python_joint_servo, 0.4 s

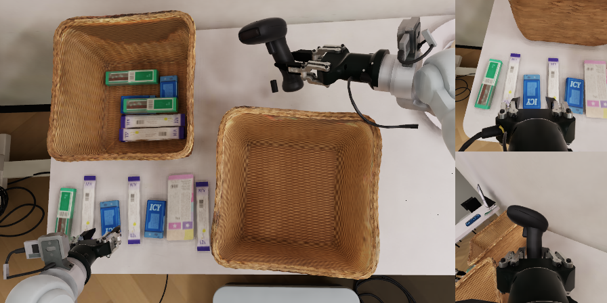R joints 9 72 -71 29 95 -15 -52, 721 10 181, 29 87 -40, 71 -48 -52, 35. L joints -41 -20 125 -107 -120 6 -27, 389 412 42, 35 5 -94, 12 -99 -1, 59. Camera 433 45 905, 15 10 -98, 0 -99 -10
right.servo_j([0.153, 1.260, -1.231, 0.511, 1.663, -0.270, -0.905])
right.gripper.move(0.035)
left.servo_j([-0.713, -0.357, 2.187, -1.867, -2.093, 0.098, -0.471])
left.gripper.move(0.059)

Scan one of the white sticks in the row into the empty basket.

right.gripper.move(0.000)
left.servo_j([-0.679, -0.391, 2.172, -1.823, -2.111, 0.089, -0.442])
